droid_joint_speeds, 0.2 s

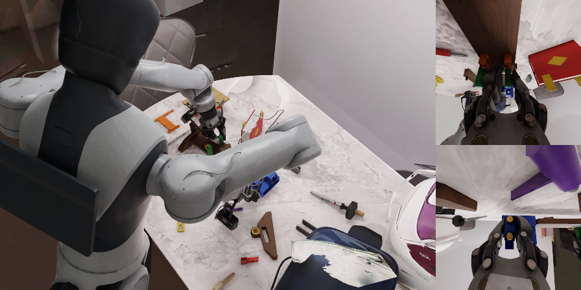R joints 12 -60 -60 -115 -90 -35 59, 388 -224 41, 61 -17 -77, 26 97 -1, 19. L joints 4 -88 20 -45 -138 47 19, 516 -26 72, 5 -35 -94, 96 -25 15, 13. Camera -613 -669 1398, 60 35 -72, 50 -87 0

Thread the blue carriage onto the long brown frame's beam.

[0.02, -0.03, -0.03, 0.00, 0.02, 0.02, 0.00, 1.00, 0.00, -0.01, 0.00, 0.00, 0.00, -0.01, -0.01, 1.00]
